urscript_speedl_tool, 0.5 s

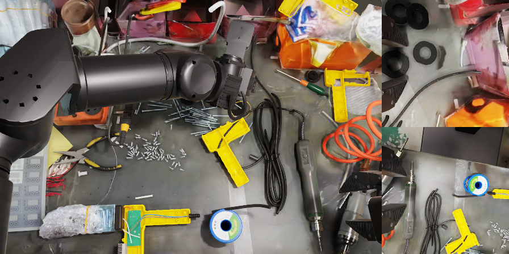R 269 544 64, -20 98 7, -11 -10 99, 44. L 111 734 397, 13 90 43, 96 0 -29, 55. Camera 749, 0 94 35, 100 0 0

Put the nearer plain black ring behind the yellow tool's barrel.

speedl(in_tool([0.000, 0.000, 0.000, 0.00, 0.00, 0.00]), a=5) # right
rq_move(151) # right
speedl(in_tool([0.003, 0.000, -0.003, 0.00, 0.01, -0.01]), a=5) # left
rq_move(255) # left
